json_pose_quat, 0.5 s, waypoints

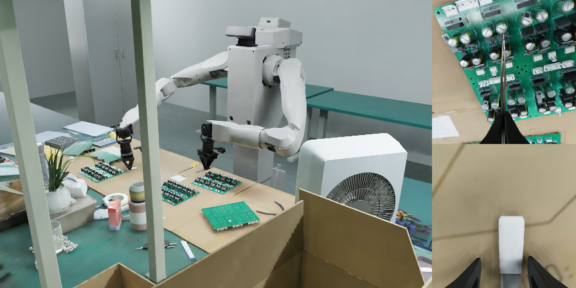R 530 -486 15, -7 4 -100, 51 86 0, 41. L 352 -50 74, 9 -2 -100, 19 98 -1, 3. Camera 1692 1201 876, -70 -62 -34, -66 75 0
{"right": {"position": [0.530, -0.486, 0.015], "rotation": [0.041, -0.264, -0.963, -0.010], "gripper": 0.041}, "left": {"position": [0.352, -0.050, 0.074], "rotation": [0.044, 0.098, 0.994, -0.007], "gripper": 0.003}}

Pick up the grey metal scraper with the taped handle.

{"right": {"position": [0.531, -0.484, 0.012], "rotation": [0.042, -0.259, -0.965, -0.012], "gripper": 0.000}, "left": {"position": [0.340, 0.032, 0.071], "rotation": [0.045, -0.042, 0.998, 0.003], "gripper": 0.000}}
